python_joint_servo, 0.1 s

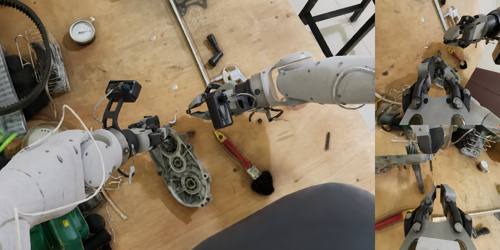R joints -7 -48 -40 -72 -46 -13 -37, 448 -110 64, 26 87 -42, 95 -14 29, 9. L joints -24 -89 69 -86 -67 -23 3, 428 -25 104, 15 -66 -74, -51 -69 51, 8. Camera 194 28 1017, 23 -11 -97, -44 -90 0
right.servo_j([-0.114, -0.844, -0.697, -1.256, -0.799, -0.232, -0.651])
right.gripper.move(0.009)
left.servo_j([-0.415, -1.552, 1.209, -1.506, -1.166, -0.402, 0.044])
left.gripper.move(0.008)

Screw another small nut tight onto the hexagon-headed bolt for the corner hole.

right.gripper.move(0.000)
left.servo_j([-0.369, -1.520, 1.215, -1.451, -1.155, -0.467, 0.030])
left.gripper.move(0.000)
